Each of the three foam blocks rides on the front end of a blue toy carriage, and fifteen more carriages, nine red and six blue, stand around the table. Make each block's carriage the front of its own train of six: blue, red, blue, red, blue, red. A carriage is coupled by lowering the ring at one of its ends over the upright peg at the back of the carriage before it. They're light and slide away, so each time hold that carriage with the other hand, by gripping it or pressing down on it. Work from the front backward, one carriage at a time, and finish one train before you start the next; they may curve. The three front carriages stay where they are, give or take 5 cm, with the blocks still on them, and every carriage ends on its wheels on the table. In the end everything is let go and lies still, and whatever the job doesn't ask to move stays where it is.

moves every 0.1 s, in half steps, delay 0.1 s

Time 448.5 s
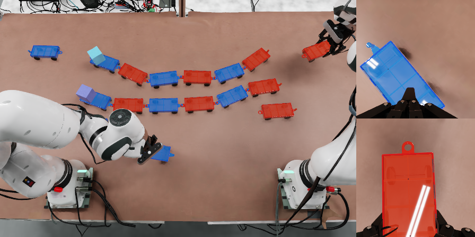C570 R684738429480598495466498594072e645621336 L461748300512599488421502438000e392590285

R419454431496504500490e467422435 L496524496
R431460441 L496524496
R427464439 L496524496
R423468437 L496524496
R415472433498504500490 L496524496
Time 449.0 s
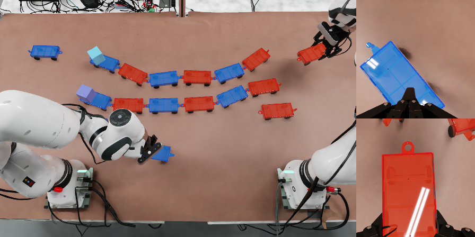C570 R672733419481598493465500594072e640610328 L461748300512599488421502438000e392590285

R427476443 L496524496
R425476441 L496524496
R423478439 L496524496
R419480435500506502490 L496524496
R431480445 L496524496
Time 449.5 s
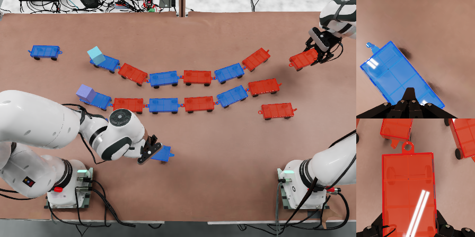C570 R659732410481598492464501593072e636603320 L461748300512599488421502438000e392590285

R429480443 L496524496
R427478441500504500490 L496524496
R419480435 L496524496
R431480445 L496524496
R429480443 L496524496
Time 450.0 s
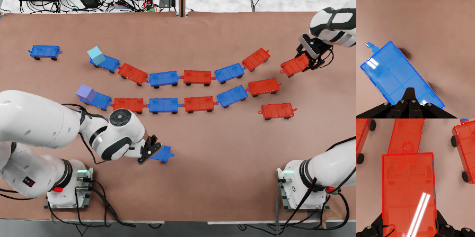C570 R646732401481598492462501593072e633598313 L461748300512599488421502438000e392590285

R427478441 L496524496
R421480437500506502490 L496524496
R435480447 L496524496
R433480445 L496524496
R431480443500504500490 L496524496
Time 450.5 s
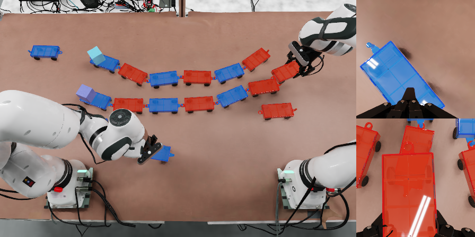C570 R633732393481598491461500592072e631594305 L461748300512599488421502438000e392590285

R421480437 L496524496
R433480447 L496524496
R431480445500506502490 L496524496
R431480443500506502490 L496524496
R425480439500506502490 L496524496
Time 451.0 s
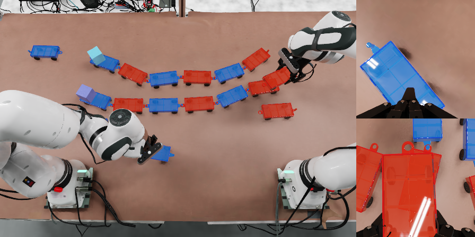C570 R621732384482598491460501592072e630592298 L461748300512599488421502438000e392590285

R437482449500506502490 L496524496
R435480447502506502490 L496524496
R431482445502506502490 L496524496
R423482439500506502490 L496524496
R435482449500506502490 L496524496
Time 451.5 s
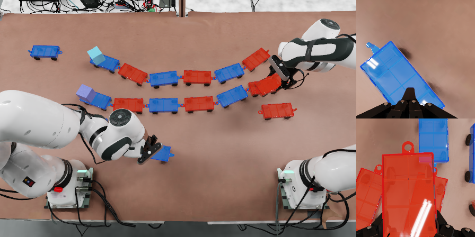C570 R610732376482598491458501591072e630590293 L461748300512599488421502438000e392590285

R433480447500506502490 L496524496
R431480447500506502490 L496524496
R423482441500506502490 L496524496
R435482449500508502490 L496524496
R433482447500508504490 L496524496
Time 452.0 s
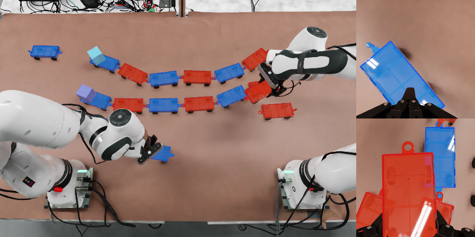C570 R596732367483598491456501590072e629589287 L461748300512599488421502438000e392590285

R431482445500508504490 L496524496
R421482441500508504490 L496524496
R431482449500508504490 L496524496
R427482447498508506490 L496524496
R425482445498510506490 L496524496
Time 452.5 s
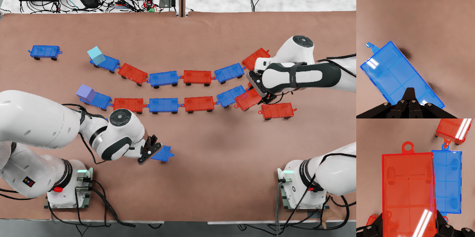C570 R585732359484598491455501589072e628588283 L461748300512599488421502438000e392590285

R417482441498510506490 L496524496
R431482449498510506490 L496524496
R429482447498510506490 L496524496
R427482445498510506490 L496524496
R419482439498510506490 L496524496
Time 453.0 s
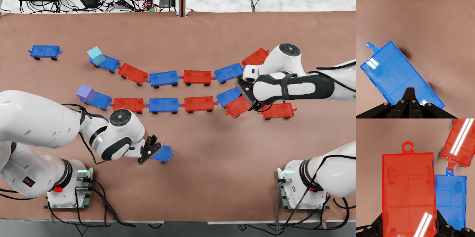C570 R573732351484598491454501589072e626588281 L461748300512599488421502438000e392590285

R431484447498508506490 L496524496
R429484445496508506490 L496524496
R427484443496510506490 L496524496
R419484439496510506490 L496524496
R431484449496510506490 L496524496
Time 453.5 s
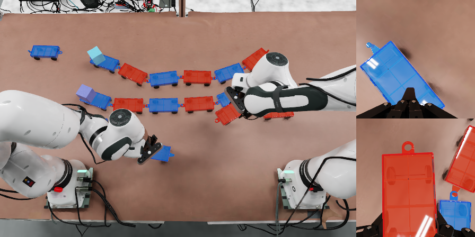C570 R561732342484598491453500588072e624588279 L461748300512599488421502438000e392590285

R427486449496510506490 L496524496
R425486449496510506490 L496524496
R415488445496508506490 L496524496
R425488453494508504490 L496524496
R419490453494508504490 L496524496
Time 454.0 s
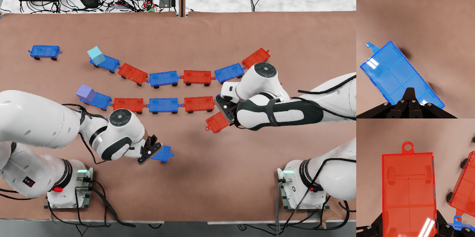C570 R548731332483598492451498587072e622588277 L461748300512599488421502438000e392590285

R415494453494510504490 L496524496
R407498448494510504490 L496524496
R419500455492508502490 L496524496
R417504455492508502490 L496524496
R415506455492508502490 L496524496
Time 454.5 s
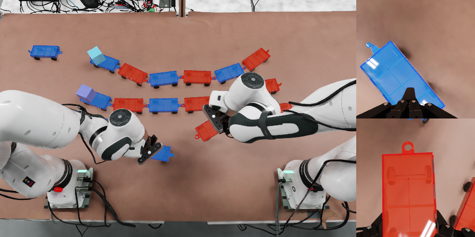C570 R537730324482598492451498587072e619588277 L461748300512599488421502438000e392590285

R407508452494508502490 L496524496
R423508459494508500490 L496524496
R421514457494506500490 L496524496
R421522459494506498490 L496524496
R417526457496506498490 L496524496
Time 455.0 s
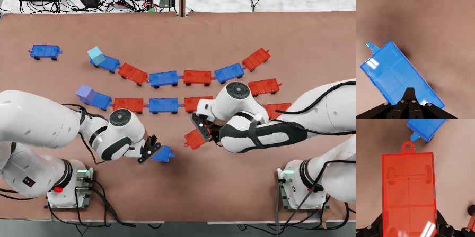C570 R525731315481598491450498587072e614590280 L461748300512599488421502438000e392590285

R425524463496506498490 L496524496
R442534473494508500490 L496524496
R458540485494508500490 L496524496
R470542493496508500490 L496524496
R474538494496508498490 L496524496
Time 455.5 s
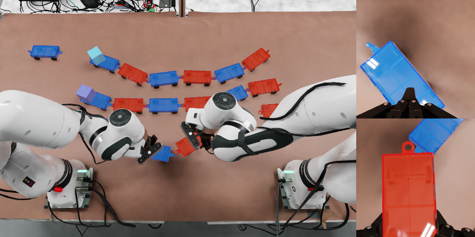C570 R516738309481598491450498586072e606593286 L461748300512599488421502438000e392590285

R476532494496508498490 L496524496
R478526496496508498490 L496524496
R482522500496508498490 L496524496
R484520502498508498490 L496524496
R486520502498508498490 L496524496
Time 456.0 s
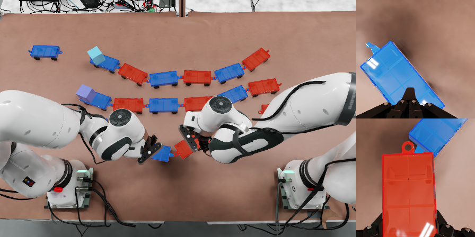C570 R514743308481598490449499586072e602595289 L461748300512599488421502438000e392590285

R486520502498510498490 L496524496
R488514504498510498490 L496524496
R488510504498508498490 L496524496e522510522
R488504506498508498490 L496524496e522510522
R488502506498508498490 L496524496
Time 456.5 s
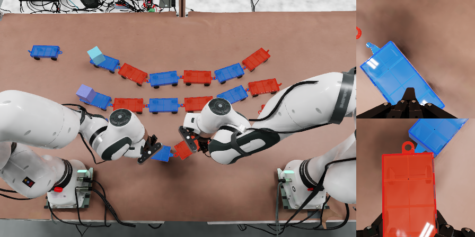C570 R514745308481598490450499586072e600597291 L461748300512599488421502438000e392590285

R488502506498508498490 L494524494496498504500
R490502504498508498490 L494524494496498504500
R490502504498508498490 L494524494496498504500
R490502504498508498490 L494524494496498504500
R490502504498508498490 L494524494496496504500
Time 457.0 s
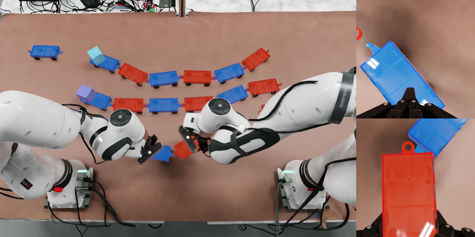C570 R514745308481598490450499586072e600597291 L461748300512599489421502438000e392590284

R490502504498508498490 L494524494496496504500
R492502504498508498490 L494524494496496504500
R494502502 L494524494496496504500
L494524494496496504500
L494524494496496504500
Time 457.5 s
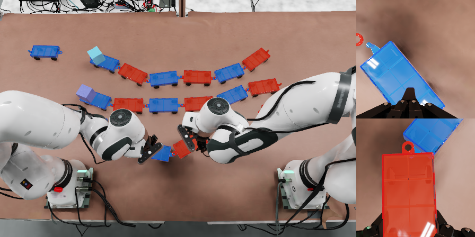C570 R512745309481598490453499588072e599597291 L461748300512599489421502438000e392590284

L494524494496496504500
L494524494496496504500
L494524494496498504500
R500508500 L494524494496496504500
R498518502 L494524494496496504500
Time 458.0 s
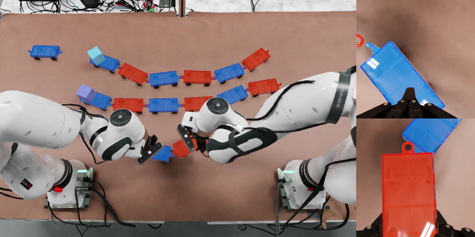C570 R512746309481598490453500588072e598598291 L461748300512599489421502438000e392590284

R496526502 L494524494496496504500
R496530502 L494524494496496504500
R494528502 L494524494496496504500
R494522504 L494524494496496504500
R494516504 L494524494496496504500
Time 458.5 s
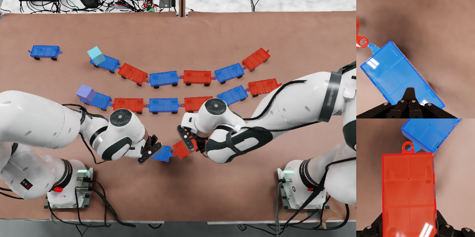C570 R513750309483598489453502588072e596599293 L461748300512599489421502438000e392590284

R494512504 L494524494496498504500
R496508504 L494524494496498504500
R496508502 L494524494496498504500
R496506502 L494524494496496504500
R496506502 L494524494496498504500
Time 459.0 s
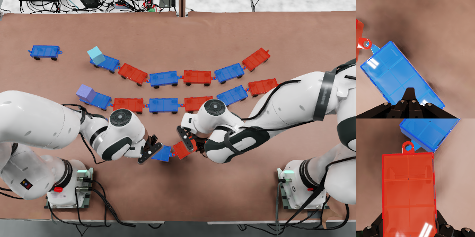C570 R513752309483598489453502588072e595600294 L461748300512599489421502438000e392590284

R496506504 L494524494496496504500
R496506504 L494524494496498504500
R496506504 L494524494496498504500
R496506502 L494524494496496504500
R496506502 L494524494496498504500
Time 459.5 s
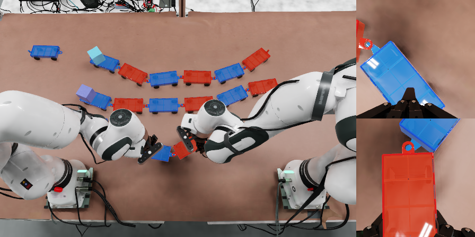C570 R513752309483598489453502588072e594601294 L461748300512599489421502438000e392590284

R496506502 L494524494496498504500
R496506504 L494524494496496504500
R496506504 L494524494496496504500
R496506504 L494524494496498504500
R496506504 L494524494496498504500
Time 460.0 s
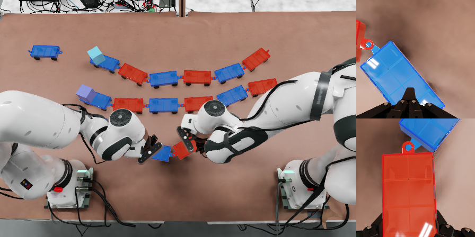C570 R513753309483598489453502588072e594601295 L461748300512599489421502438000e392590284

R496506502 L494524494496498504500
R496506502 L494524494496498504500
R496508502 L494524494496498504500
R496508504 L494524494496498504500
R496510504 L494524494496498504500
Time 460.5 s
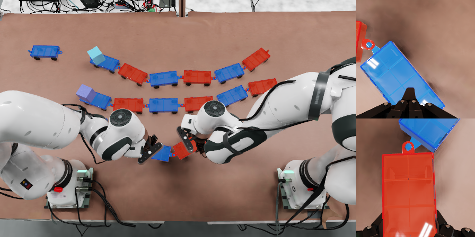C570 R513754309483598489453502588072e593602295 L461748300512599489421502438000e392590284

R496510504 L494524494496498504500
R496508502 L494524494496498504500
R496504502 L494524494496498504500
R496502502 L494524494496498504500
R496500504 L494524494496498504500
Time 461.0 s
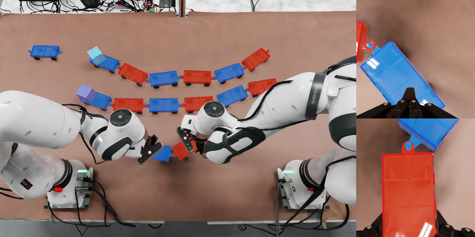C570 R513755309483598489453502588072e592602296 L461748300512599489421502438000e392590284

R496500504 L494524494496498504500
R496500504 L494524494496498504500
L494524494496498504500
L494524494496498504500
L494524494496498504500
L494524494496498504500
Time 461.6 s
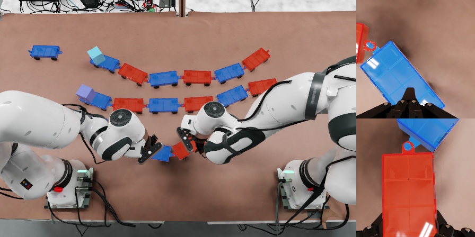C570 R512755309482598490453501588072e592602296 L461748300512599489421502438000e392590284

L494524494496498504500
L494524494496498504500
L494524494496498504500
R500498500500500500517 L494524494496498504500
R500498500500500500517 L494524494496498504500
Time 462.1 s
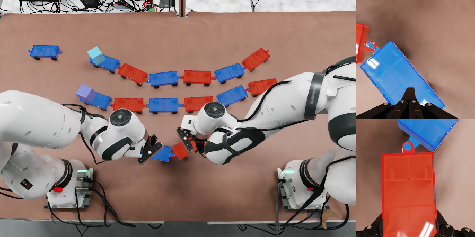C570 R512756309482598490453500588072e592603296 L461748300512599489421502438000e392590284

R500498500500500500517 L494524494496498504500
R500500500500500500514 L494524494496498504500
R504500498 L494524494496498504500
R506502496 L494524494496498504500
R508502496 L494524494496498504500
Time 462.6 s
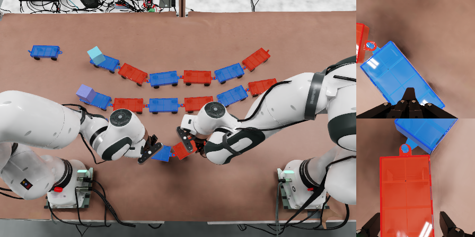C570 R511755310481598491453499588089e593602295 L461748300512599489421502438000e391589284

R508502496 L494524494496498504500
R508502496 L494524494496498504500
R508502496 L494524494496498504500
R508502496 L494524494496498504500
R508488496 L494510494496498504500
R508474496 L494496494496498504500
R508444496 L492466496496496504500
R506412496 L490434498496496504500
R504386496502512498500 L478396518498494504540
R502370494504526500500 L469362543500494502540
R504394488506534498460 L457366565504492500540
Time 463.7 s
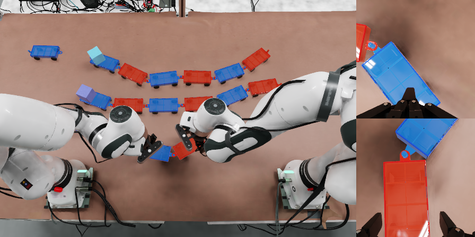C570 R510746310481598491455499590089e596599292 L460743301510599486423499437007e387588279

R510426486508534498460 L447384573504492500540
R516456486508534496460 L439412573504490500540
R518480490506524496460 L447444551502494502540
R514488494506524496460 L443464553502494504535
R510490498506528496460 L441472559502494506522
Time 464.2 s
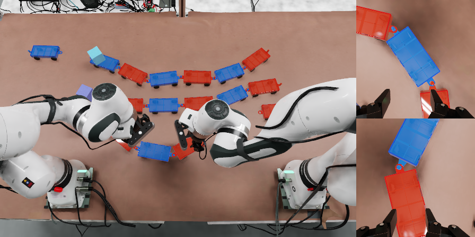C570 R509735309480598500474495597041e604594284 L454726314513599488427501432073e373587264

R508488498508532498465 L433472571502494506509
R506486498506524498482 L443474557502496506500
R504486496506524498491 L441474559502494506500
R502484498506526498500 L441476561502494506500
R502484498508530498500 L435476571502492506500
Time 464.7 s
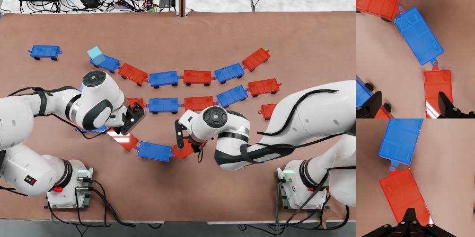C570 R509735308483598506491492599000e603594283 L446725325512599490431501428089e372587264

R500484498506524498500 L445478555500496506500
R500484498506526496500 L443478557500494506500
R498484502506528494500 L443480561500494506500
R498484502508530494500 L439480571500494506500
R496484502506524496500 L451482557498496504500
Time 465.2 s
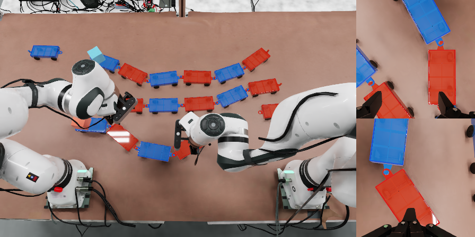C570 R509735308486598512508489599000e603594282 L436724337512599492435502424089e372587265

R496486502506524496500 L449484559498494504500
R496488502506528494500 L447488563498494506500
R496490502506532492500 L441492573498494506500
R494492502506524494500 L453494559496496506500
R492494502506524494500 L451496561494494506500
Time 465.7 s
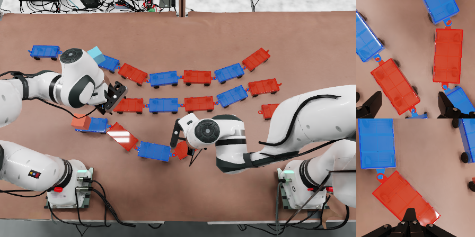C570 R508733307491598518527485595000e602594281 L426723350512599495440503420089e372587268

R492498502506526494500 L447498565494494506500
R490500502506530492500 L439496575496494506500
R490500502506524492500 L449496561496496506500
R488502502506524492500 L445496561496494506500
R488502502506528492500 L443496563496494506500
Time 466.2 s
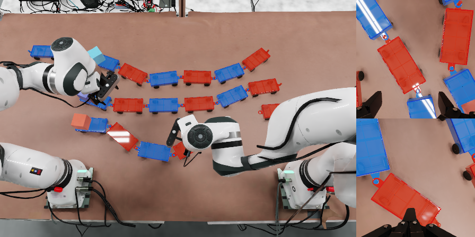C570 R508733307497598521541482589000e601594280 L417723361511599496445503417089e373586275

R488502502506532492500 L435496571496492506500
R488502502504524494500 L445496559496494506500
R486502502504524492500 L441498561494494506500
R488502502504526492500 L439498563494494508500
R488500502504532490500 L431496571496494508500
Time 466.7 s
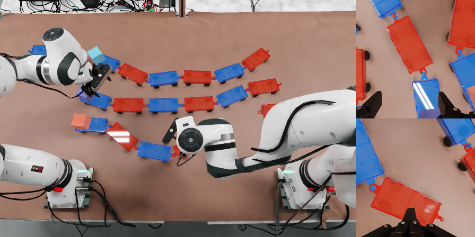C570 R507733307504597524555478580000e598596280 L408723372511599497450503413089e373586281

R488500500504524492500 L441496557496496506500
R488502496502526492500 L439496557494494506500
R488502494502528492500 L433496559494494508500
R490502492500532490500 L425496565494492508500
R490502492500526492500 L437496553494494508500
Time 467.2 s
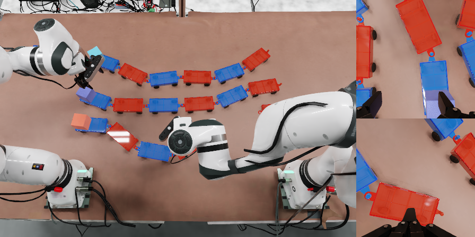C570 R506733307511596525566474571000e595597280 L399723382510599499455503411089e373587288

R488502490498528492500 L433498555494494506500
R490502488498530492500 L429498557494494508500
R490502486496534490500 L421496563494494508500
R490502486496528492500 L433496551494496508500
R488502486496528490500 L431496551494496508500
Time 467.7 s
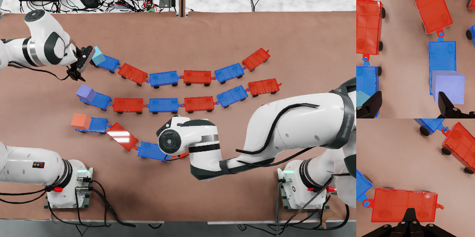C570 R505732307519595524577470557000e590600280 L387723394509600499460503408089e372589296

R488504484496530490500 L427498553494494508500
R488502484496534490500 L417496559494492508500
R488502484496528492500 L429496549494494508500
R490512484496522494500 L425496549494494508500
R492522484494516494500 L421496551494494508500
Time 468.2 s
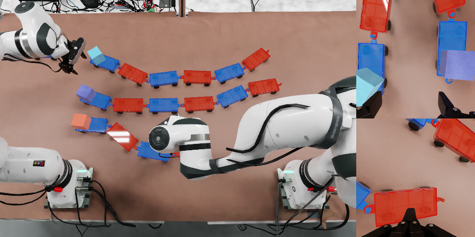C570 R504733307526594521584467544000e586602281 L376723403509600500466503406089e370591303

R496530484494516494500e470524513 L413496557494494508500
R496526486494512494500 L427496545494496508500
R496526486494510496500 L423496547494494508500
R496526486494506496500 L421498549494494508500
R496526486494506496500 L411496554494492508500
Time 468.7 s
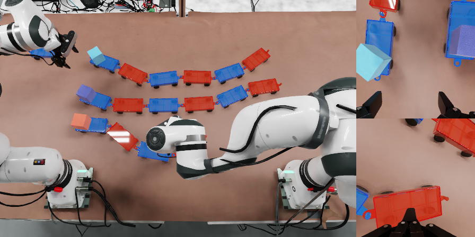C570 R504737307528594520585466539000e583605281 L366723411508600501471504405089e368593309

R494522486494504498500 L425496543494494508500
R492514488494504500500 L421496543492494508500
R490508488494504500500 L419496545492494508500
R490504490494504500500 L409494552492492508500
R490502490494504500500 L423494543494494508500
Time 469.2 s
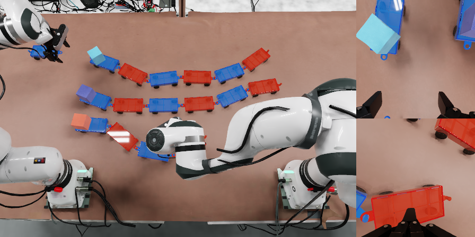C570 R504740306530593520585465539000e582606282 L354723420507600502476503403089e366597316

R492502490494504500500 L419496543494494508500
R494504488494504500500 L417496545492494508500
R494504488494504500500 L409494550492492508500
R494504488494504500500 L425494539492494508500
R494504488494504500500 L421496541494494506500
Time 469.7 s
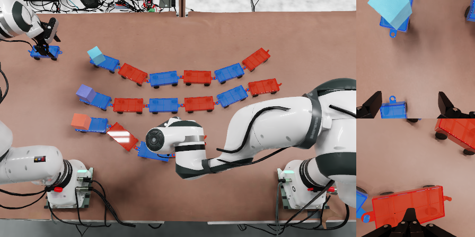C570 R504740307530593520585465539000e582606282 L341723428505600502482503402089e362601323

R494504488494502500500 L419498543494494506500e471540545
R494504490494502500500 L409500550494492506500
R496502492 L425498539492494506500
R496502492 L423506541492494506500
R498500492 L423510543492494508500
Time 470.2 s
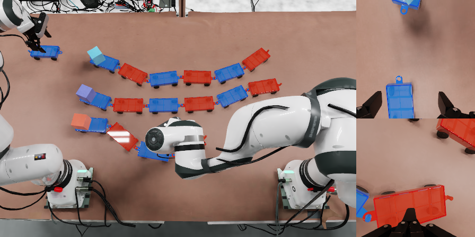C570 R504740306529594519586465539000e581606282 L327724437504600503488503401089e357608330

R498500492 L415514549492492508500
R498500492 L429510539492494508500
R498500492 L429526537492494508500
R498500492 L431538535492492508500
R498500494 L431546533492492508500
